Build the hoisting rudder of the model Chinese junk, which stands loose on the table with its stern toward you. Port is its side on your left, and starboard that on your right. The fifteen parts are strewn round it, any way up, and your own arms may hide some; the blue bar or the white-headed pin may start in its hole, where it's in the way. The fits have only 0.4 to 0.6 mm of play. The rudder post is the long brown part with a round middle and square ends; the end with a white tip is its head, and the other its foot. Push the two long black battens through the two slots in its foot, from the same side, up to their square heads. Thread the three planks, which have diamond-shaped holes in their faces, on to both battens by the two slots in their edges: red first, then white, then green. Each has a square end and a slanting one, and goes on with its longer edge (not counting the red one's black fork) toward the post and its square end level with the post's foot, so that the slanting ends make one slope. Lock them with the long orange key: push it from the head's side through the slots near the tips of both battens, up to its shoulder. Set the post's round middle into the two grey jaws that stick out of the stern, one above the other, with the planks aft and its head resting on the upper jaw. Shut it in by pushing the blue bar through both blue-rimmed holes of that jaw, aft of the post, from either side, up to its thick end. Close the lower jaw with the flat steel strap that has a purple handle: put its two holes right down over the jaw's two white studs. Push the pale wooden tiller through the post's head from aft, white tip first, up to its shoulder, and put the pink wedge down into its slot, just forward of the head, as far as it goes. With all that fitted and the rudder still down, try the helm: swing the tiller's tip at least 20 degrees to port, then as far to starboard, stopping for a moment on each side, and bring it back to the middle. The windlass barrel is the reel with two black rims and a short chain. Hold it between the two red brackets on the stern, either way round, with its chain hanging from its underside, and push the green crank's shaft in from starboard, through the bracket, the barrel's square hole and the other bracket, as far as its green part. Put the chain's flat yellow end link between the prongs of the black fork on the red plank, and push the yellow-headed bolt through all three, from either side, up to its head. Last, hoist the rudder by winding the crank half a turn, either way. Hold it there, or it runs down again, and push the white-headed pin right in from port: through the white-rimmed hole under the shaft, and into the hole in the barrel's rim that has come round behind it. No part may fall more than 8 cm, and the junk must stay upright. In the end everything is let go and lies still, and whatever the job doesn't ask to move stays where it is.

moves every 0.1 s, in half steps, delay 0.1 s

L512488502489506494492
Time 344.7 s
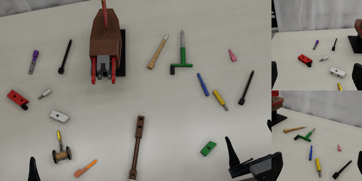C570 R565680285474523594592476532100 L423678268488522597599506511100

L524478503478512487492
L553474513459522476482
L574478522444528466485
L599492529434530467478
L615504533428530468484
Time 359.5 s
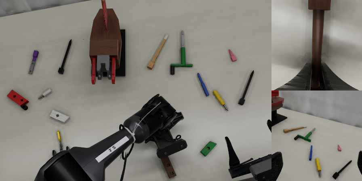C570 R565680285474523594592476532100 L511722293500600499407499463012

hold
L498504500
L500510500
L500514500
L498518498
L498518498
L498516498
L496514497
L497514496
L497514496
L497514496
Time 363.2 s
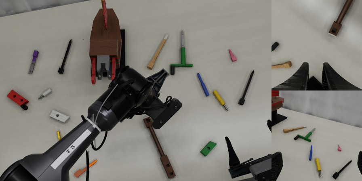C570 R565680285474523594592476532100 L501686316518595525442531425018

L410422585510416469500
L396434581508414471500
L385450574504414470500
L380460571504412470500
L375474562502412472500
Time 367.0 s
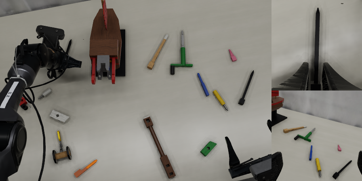C570 R565680285474523594592476532100 L438721353508592538598500478018

L504516513
L504518513
L505516511
L503510508
L503504506
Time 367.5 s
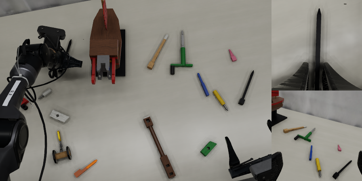C570 R565680285474523594592476532100 L438723354508592538598500479018

L503502506
L503502506
L503502506
L501502504
L502502500
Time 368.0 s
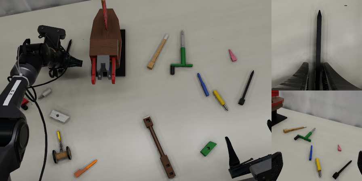C570 R565680285474523594592476532100 L438723355508592538598500479018

hold
hold
L502502500498500500482
L502502500498500500482
L502500498498500500495
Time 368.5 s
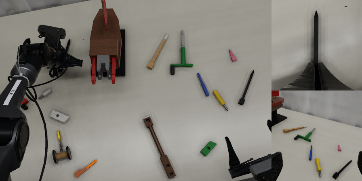C570 R565680285474523594592476532100 L438724356508592539598500479005

L503502496498500500495
L501502496498500500495
L501502496
L501500496
L501502496
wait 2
R493482495493494495481 L500490498
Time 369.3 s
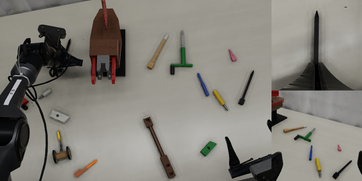C570 R565680285474523594592476532100 L438724356508592538598500479005

R483466488485488490481 L500478500
R453446474480468483473 L499446478499492492496
R425438460477450477481 L500414458500484484496
R404436451483438478476 L511396435498468469496
R396434446490434481484 L522396422495458459496
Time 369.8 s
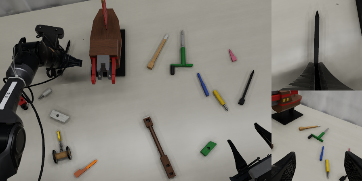C570 R555669280456537582578472555055 L440713349513592536598493484005

R398430444500432488478 L534406414488452452496
R399426440505432493484 L540414409485450448496
R403420439510434497486 L547418407483448445496
R407414439514436500492 L551420406481448443496
R411410442520436505500 L555422406479450443496
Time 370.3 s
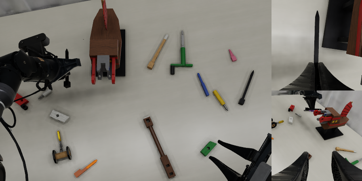C570 R536653268424537554542465584027 L450695329533588534589459520005

R415408442521438509500 L555424406478452441496
R420414451520444513500 L559426405476454440496
R427420460520450515500 L561430405474456440496
R437444473514462514500 L567432406469462441496
R446464481511470511500 L571434407467466441496
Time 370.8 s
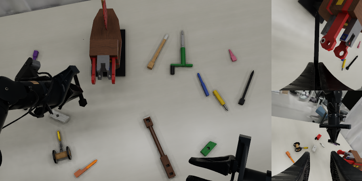C570 R520638259407525526512454588027 L463680309556576534555436553005

R465482489503484506500 L577436405465474441496
R482488500502494502500 L581438404464480441496
R492490503 L583438406463486443496
R496492503 L583438408463490447496
R497496506 L587438411466494453496
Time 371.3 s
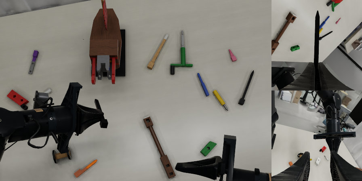C570 R516636257405523519506453588027 L480667290578557527520437575005

R497496506 L588438413465496457496
R498498502 L590440415469500464496
L589442419472500470496
L580450432481500479496
L572454443486498484496
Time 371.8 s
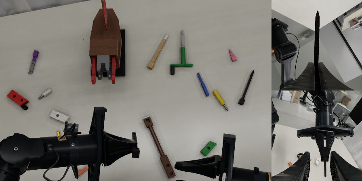C570 R516636257405523519506453588027 L500654270590541513510450586005

L554464461491496489496
L540468475495494491496
L521476493499494494495
L510482503501494496495
L501486508503494496495
